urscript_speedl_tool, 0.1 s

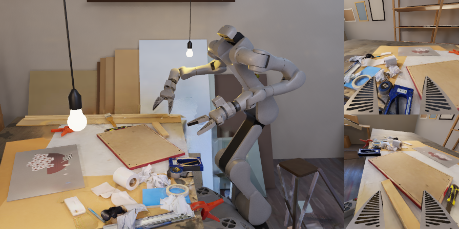R -71 725 2065, -27 54 -79, -96 -13 24, 103. L 112 648 1560, -87 37 -32, -34 1 94, 119. Camera 855, 0 34 94, 100 0 0

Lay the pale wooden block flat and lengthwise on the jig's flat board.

speedl(in_tool([-0.045, 0.013, 0.018, 0.45, -0.06, -0.32]), a=5) # right
rq_move(32) # right
speedl(in_tool([0.000, 0.000, 0.000, 0.00, 0.00, 0.00]), a=5) # left
rq_move(3) # left
